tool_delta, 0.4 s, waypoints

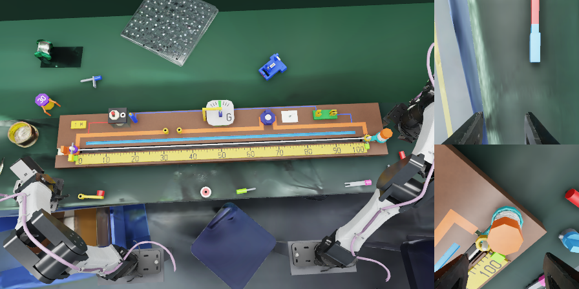R 570 964 321, 1 100 1, 70 0 -72, 56. L -551 1039 108, -37 93 -7, 9 11 99, 29. Camera 1084, 0 96 27, 100 0 0

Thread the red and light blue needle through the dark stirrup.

R501500500500500499501 L534520502491517492499
